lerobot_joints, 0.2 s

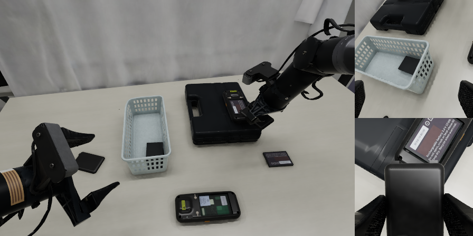R joints -5 101 -66 13 42 -45, 393 -297 128, 34 12 -93, 52 -85 7, 57. L joints -40 64 -19 21 -10 10, 228 91 184, 63 -59 -51, -78 -46 -43, 98. Camera -13 -37 516, 72 -6 -69, -9 -100 0
{"right_j1.pos": -4.5, "right_j2.pos": 101.2, "right_j3.pos": -65.9, "right_j4.pos": 13.4, "right_j5.pos": 41.8, "right_j6.pos": -45.2, "right_grip.pos": 57, "left_j1.pos": -40.2, "left_j2.pos": 64.5, "left_j3.pos": -19.5, "left_j4.pos": 21.3, "left_j5.pos": -9.8, "left_j6.pos": 10.1, "left_grip.pos": 99}

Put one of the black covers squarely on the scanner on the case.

{"right_j1.pos": -2.2, "right_j2.pos": 105.5, "right_j3.pos": -75.5, "right_j4.pos": 8.2, "right_j5.pos": 47.2, "right_j6.pos": -28.0, "right_grip.pos": 52, "left_j1.pos": -36.3, "left_j2.pos": 58.0, "left_j3.pos": -18.3, "left_j4.pos": 20.3, "left_j5.pos": -5.3, "left_j6.pos": 10.4, "left_grip.pos": 100}
